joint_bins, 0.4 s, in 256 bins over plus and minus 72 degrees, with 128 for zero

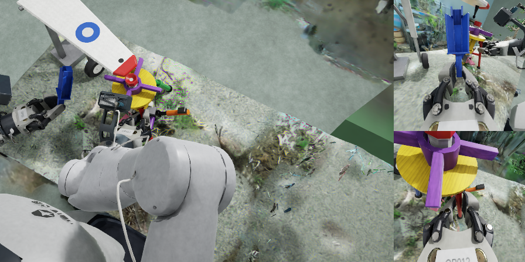R joints -164 107 133 -105 111 49 -67, 416 70 115, 86 9 -49, 21 -96 20, 13. L joints 127 -38 -80 -103 47 -25 35, 341 268 122, 80 -60 5, -59 -76 28, 12. Camera 176 -213 956, 30 17 -94, 48 -88 0

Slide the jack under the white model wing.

131 139 127 137 139 125 132 0 128 128 128 128 128 128 128 0
